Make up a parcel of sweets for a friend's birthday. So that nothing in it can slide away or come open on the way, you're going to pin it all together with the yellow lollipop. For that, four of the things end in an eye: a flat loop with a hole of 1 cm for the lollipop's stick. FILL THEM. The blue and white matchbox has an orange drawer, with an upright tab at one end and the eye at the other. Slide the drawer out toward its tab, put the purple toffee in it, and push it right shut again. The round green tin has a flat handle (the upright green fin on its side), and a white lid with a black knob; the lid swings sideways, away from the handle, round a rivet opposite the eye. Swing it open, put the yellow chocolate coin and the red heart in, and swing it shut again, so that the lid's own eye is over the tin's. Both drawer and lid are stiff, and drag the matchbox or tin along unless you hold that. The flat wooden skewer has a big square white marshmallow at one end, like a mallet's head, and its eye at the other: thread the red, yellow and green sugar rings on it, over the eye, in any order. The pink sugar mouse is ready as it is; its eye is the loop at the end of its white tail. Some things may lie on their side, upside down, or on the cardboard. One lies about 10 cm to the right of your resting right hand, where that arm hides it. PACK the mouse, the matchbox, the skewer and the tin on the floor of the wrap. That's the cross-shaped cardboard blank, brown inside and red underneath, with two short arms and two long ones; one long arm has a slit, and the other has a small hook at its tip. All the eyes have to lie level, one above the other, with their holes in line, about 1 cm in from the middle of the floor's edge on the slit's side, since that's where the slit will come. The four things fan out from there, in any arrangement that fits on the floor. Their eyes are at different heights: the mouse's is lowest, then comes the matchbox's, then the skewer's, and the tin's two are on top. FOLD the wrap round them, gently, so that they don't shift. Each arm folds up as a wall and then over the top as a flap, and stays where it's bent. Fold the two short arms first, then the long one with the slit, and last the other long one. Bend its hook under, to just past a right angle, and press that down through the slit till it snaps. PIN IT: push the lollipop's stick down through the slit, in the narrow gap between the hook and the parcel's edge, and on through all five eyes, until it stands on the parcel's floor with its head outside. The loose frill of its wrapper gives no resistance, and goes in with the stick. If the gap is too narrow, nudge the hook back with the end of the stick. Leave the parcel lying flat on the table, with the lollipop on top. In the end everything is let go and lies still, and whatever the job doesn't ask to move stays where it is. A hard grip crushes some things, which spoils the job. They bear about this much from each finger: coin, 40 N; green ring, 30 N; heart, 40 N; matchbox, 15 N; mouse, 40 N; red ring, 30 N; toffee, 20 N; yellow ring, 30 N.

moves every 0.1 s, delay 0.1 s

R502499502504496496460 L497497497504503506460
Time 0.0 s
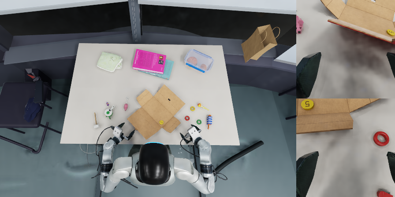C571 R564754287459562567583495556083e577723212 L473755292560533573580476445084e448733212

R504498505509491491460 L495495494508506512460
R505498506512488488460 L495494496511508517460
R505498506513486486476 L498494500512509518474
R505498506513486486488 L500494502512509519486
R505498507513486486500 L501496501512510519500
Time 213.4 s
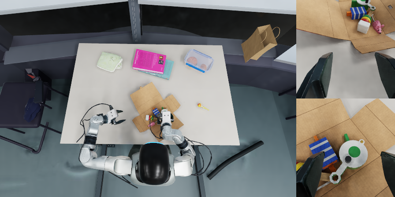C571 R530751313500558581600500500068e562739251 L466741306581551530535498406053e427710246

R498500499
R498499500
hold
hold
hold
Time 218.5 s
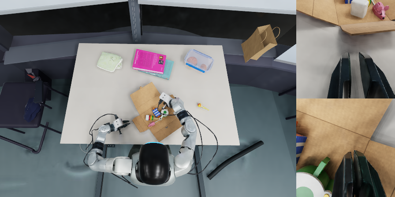C571 R531766334462588527560502580000e557710280 L473763300584541536540498408011e433726240

R501508498 L522502509
R500506497 L520495509
R500506497 L518487508
R500506497 L516481508
R500506497 L516477509
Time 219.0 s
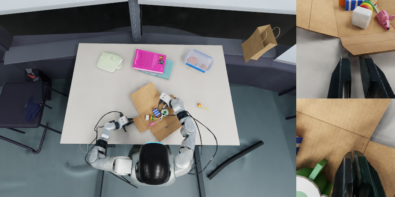C571 R531767334461588528560501580000e556711280 L481762304583543536540499408011e434726244

R500506496 L517476511
R500506496 L518477512
R500506496 L520481513
R500506496 L521485513
R500505496 L519491512
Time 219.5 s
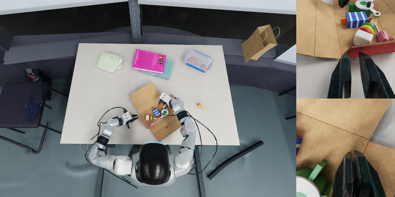C571 R531767335461588528560501580000e556711280 L487754308583543536540499408011e434725248

R500506496 L517495510
R500506496 L515498508
R500505496 L513501508
R501505496 L511504507
R500505496 L510505506
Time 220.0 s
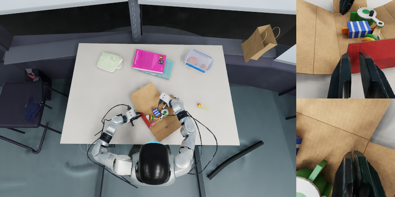C571 R531767335462588528560501580000e556711280 L493754312583542535540497408011e436726252

R500505496 L508505505
R500505496 L507505504
R500505496 L505507503
R500505496 L503509502
R500505496 L502508501
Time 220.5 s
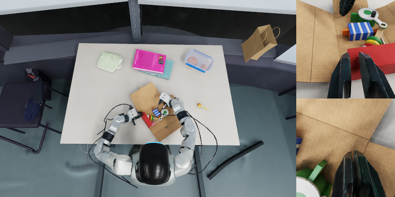C571 R531767335462588528560501580000e556711280 L496756313584541536540498408011e438728254

R500505496 L501506501
R500505496 L501506500
R500505496 L500505500
R500505496 L500505500
R500505496 L500505500
R500505496 L500505500
R500505496 L500505500
R501505496 L500506499
R501500496 L500506499
R500495496 L500505500
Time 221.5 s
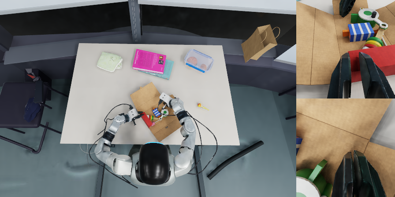C571 R531767335462588528560500580000e557710280 L496756314585539536539499408011e439729254

R500489496 L500505500
R501482499 L500505500
R503466503502503503500 L500506499
R506453505505506505500 L500506500
R518460509509511508500 L500505500
